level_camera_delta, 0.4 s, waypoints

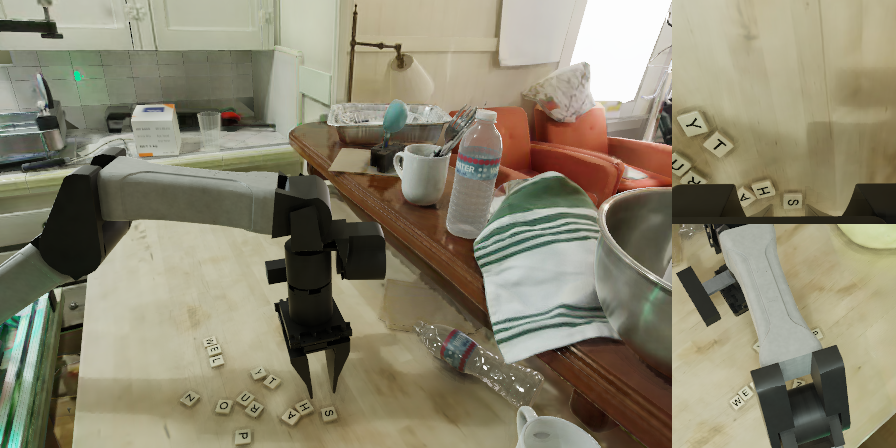R -3 446 389, 5 100 -3, 96 -4 29, 28. Camera 482, 2 46 89, 100 -4 0

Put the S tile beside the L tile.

R510496488496500496501
